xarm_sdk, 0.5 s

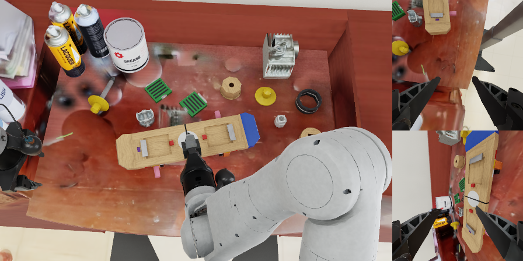R 397 18 136, 85 22 -48, -46 -13 -88, 81. L 311 358 181, 0 -17 -98, -99 -17 3, 75. Camera 103 -12 972, 38 2 -93, 6 -100 0
right.set_servo_cartesian([396.8, 18.2, 136.1, -118.7, -0.6, -75.4])
right.set_gripper_position(834)
left.set_servo_cartesian([310.9, 358.2, 180.9, 178.2, -9.9, -80.0])
left.set_gripper_position(777)

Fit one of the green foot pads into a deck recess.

right.set_servo_cartesian([458.6, -89.9, 127.9, -125.4, 2.8, -100.4])
right.set_gripper_position(825)
left.set_servo_cartesian([310.8, 358.0, 180.9, 178.2, -10.0, -80.1])
left.set_gripper_position(786)
